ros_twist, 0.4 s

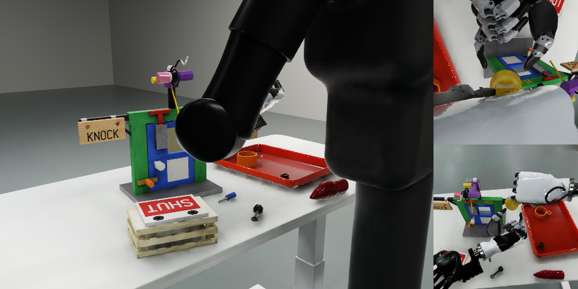R 394 -45 323, 27 39 -88, 4 91 42, 23, tips -29 106 192, -37 160 215, -42 112 160, -63 117 152, -84 123 145. L 375 -26 289, 89 -24 38, -5 -89 -45, 52, tips 22 110 189, 22 196 196, 32 129 148, 54 134 141, 75 138 136. Camera -334 658 391, 74 -62 -25, -64 -77 0

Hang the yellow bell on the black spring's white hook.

right_twist: {linear: {x: 0.000, y: 0.000, z: 0.000}, angular: {x: 0.00, y: -0.01, z: 0.00}}
right_gripper: {position: 0.000}
right_thumb: {thumb_x: 0.000, thumb_y: 0.000, thumb_z: 0.000}
right_index: {index_x: 0.000, index_y: 0.000, index_z: 0.000}
right_middle: {middle_x: 0.000, middle_y: 0.000, middle_z: 0.000}
right_ring: {ring_x: 0.000, ring_y: 0.000, ring_z: 0.000}
right_little: {little_x: 0.000, little_y: 0.000, little_z: 0.000}
left_twist: {linear: {x: 0.002, y: 0.001, z: 0.002}, angular: {x: 0.00, y: -0.01, z: 0.00}}
left_gripper: {position: 0.058}
left_thumb: {thumb_x: 0.000, thumb_y: 0.000, thumb_z: 0.000}
left_index: {index_x: 0.000, index_y: 0.000, index_z: 0.000}
left_middle: {middle_x: 0.000, middle_y: 0.000, middle_z: 0.000}
left_ring: {ring_x: 0.000, ring_y: 0.000, ring_z: 0.000}
left_little: {little_x: 0.000, little_y: 0.000, little_z: 0.000}
